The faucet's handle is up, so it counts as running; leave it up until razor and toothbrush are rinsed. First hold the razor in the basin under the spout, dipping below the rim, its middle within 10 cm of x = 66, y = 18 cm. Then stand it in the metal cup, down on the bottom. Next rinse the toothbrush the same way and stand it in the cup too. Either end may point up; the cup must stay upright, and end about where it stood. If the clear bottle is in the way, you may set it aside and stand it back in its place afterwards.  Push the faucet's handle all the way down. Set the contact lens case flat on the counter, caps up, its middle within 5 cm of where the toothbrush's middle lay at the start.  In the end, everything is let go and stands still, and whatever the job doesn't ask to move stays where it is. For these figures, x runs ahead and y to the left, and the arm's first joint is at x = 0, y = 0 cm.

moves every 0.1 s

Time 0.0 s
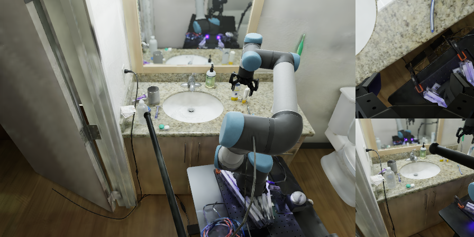C543 R581684492501600498584498447085

R500498500505493500460
R500496501510487501460
R500495501513482501460
R500495501513482501472
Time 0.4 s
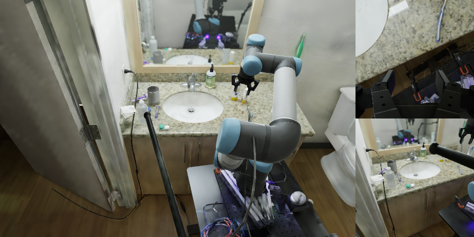C543 R581682493500600510592504461046

R499496500513481501488
R499496500513481501500
R499498499508488501500
R500500499504495500500
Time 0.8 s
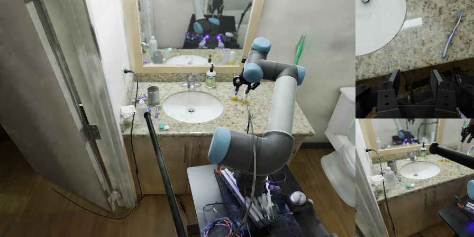C543 R581680493496597523598509480039

R500502499
R500502499
R500502499
R500502499
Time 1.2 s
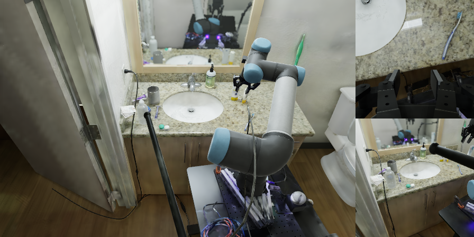C543 R581680493496597524598509480039

R500502499
hold
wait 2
R499501502
R498502508500499500500
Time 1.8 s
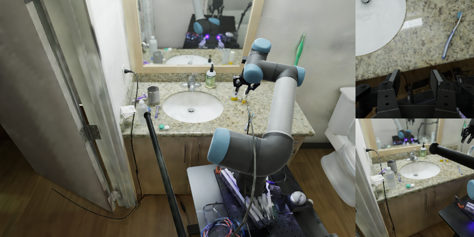C543 R581681493496597524598509480039

R496503517501497499500
R494505527503495498500
R490507536504493498500
R485510544505491498500
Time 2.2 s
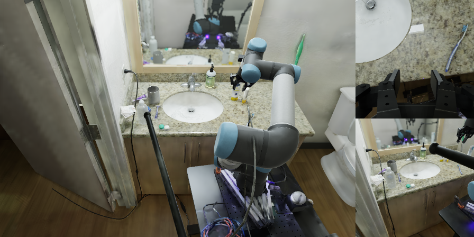C543 R578683503496596527599508487039

R478513550506490497500
R470516554507489497500
R462521555508488497500
R453526556508487498500
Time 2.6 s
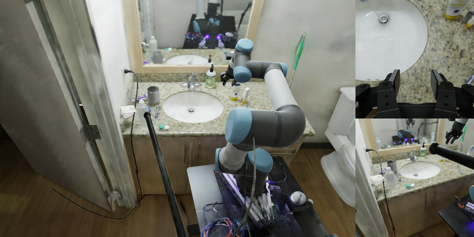C543 R567689522495594535600505502039

R443529554509487498500
R433533550509487499500
R425536544510486499500
R418541536510485500500
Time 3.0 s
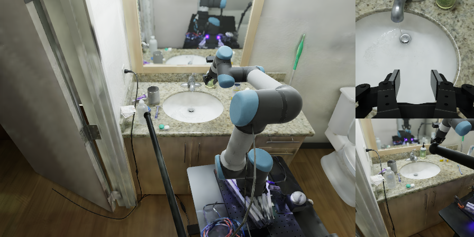C543 R543701540489589545598502520039

R413544527509485501500
R410546517509486502500
R409547507509486502500
R410546497509487502500
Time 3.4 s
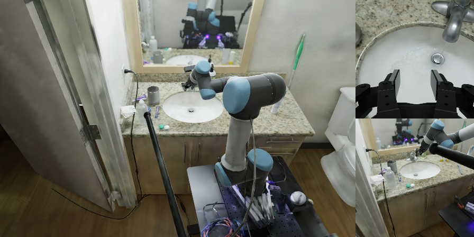C543 R510717545478582552593501538039

R413546487508487502500
R418545480508488503500
R425543475507488504500
R434540471506490504500
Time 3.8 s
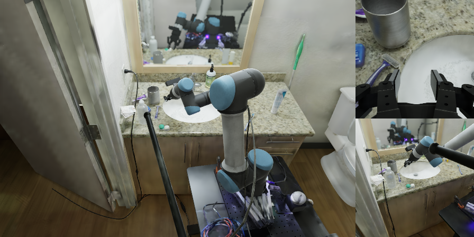C543 R481732538466576556586500552039

R443536470505491503500
R452531470505492503500
R462525474503494502500
R473519480502495502500
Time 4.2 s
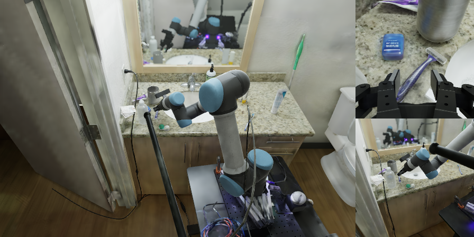C543 R465742528458572556580500559039

R484512487
R493506494
R497503498
R499502500
